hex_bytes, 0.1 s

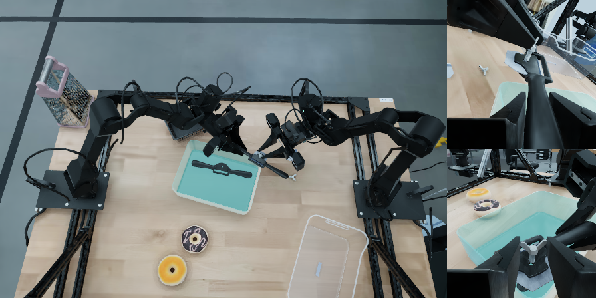R 125 896 390, -88 21 -43, -44 2 90, 21. L 63 924 410, 75 20 -63, -52 -40 -75, 18. Camera 1029, 1 91 41, 100 -1 0

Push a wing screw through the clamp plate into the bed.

7ED80480A800800800D33800800800800800800FFF
